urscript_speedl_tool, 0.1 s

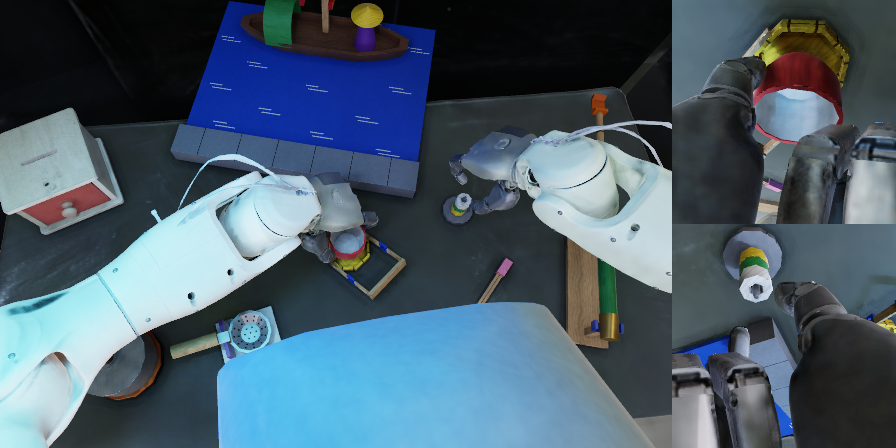R 222 704 330, 0 100 0, 29 0 -96, 34, tips -44 -74 199, -40 -115 198, -20 -77 98, -1 -80 91, 17 -86 81. L 10 737 261, -1 100 0, 70 1 72, 59, tips -54 65 199, -54 136 199, -20 75 101, 0 78 94, 18 84 83. Camera 791, 0 93 36, 100 0 0

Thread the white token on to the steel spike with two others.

speedl(in_tool([0.000, 0.000, 0.000, 0.00, 0.00, 0.00]), a=5) # right
rq_move(157) # right
set_thumb([0.000, 0.000, 0.000]) # right
set_index([0.000, 0.000, 0.000]) # right
set_middle([0.000, 0.000, 0.000]) # right
set_ring([0.000, 0.000, 0.000]) # right
set_little([0.000, 0.000, 0.000]) # right
speedl(in_tool([0.009, 0.012, 0.052, 0.15, 0.06, -0.03]), a=5) # left
rq_move(211) # left
set_thumb([0.000, 0.000, 0.000]) # left
set_index([0.000, 0.000, 0.000]) # left
set_middle([0.000, 0.000, 0.000]) # left
set_ring([0.000, 0.000, 0.000]) # left
set_little([0.000, 0.000, 0.000]) # left
